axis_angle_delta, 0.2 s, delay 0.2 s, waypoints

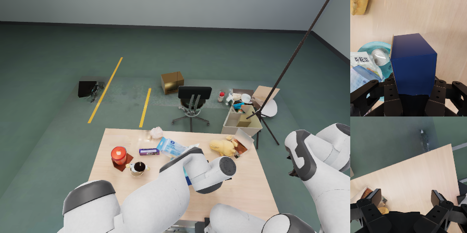R 270 -566 310, 0 0 -100, -95 32 0, 85. L 240 -149 198, 20 7 -98, -96 -20 -22, 42. Camera -44 24 1064, 63 1 -78, 4 -100 2

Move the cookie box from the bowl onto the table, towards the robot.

right position: 0.0 0.0 0.0
left position: -6.5 -2.3 -0.6; rotation: 0.25 0.92 -0.29 13.7; gripper: 0.3
